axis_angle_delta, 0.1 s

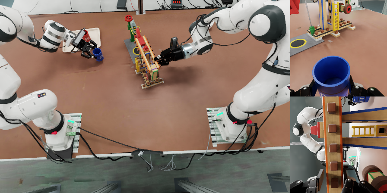R 320 -76 211, -29 96 0, -3 -1 -100, 41. L 499 321 71, -34 -79 -51, -92 39 0, 60. Camera -257 11 1030, 39 -1 -92, -5 -100 -1

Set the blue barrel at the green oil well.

right position: 0.0 0.0 0.0; rotation: -0.97 0.05 0.25 0.1; gripper: 4.0
left position: 1.1 -4.8 0.6; rotation: 0.02 0.00 1.00 5.4; gripper: 2.0
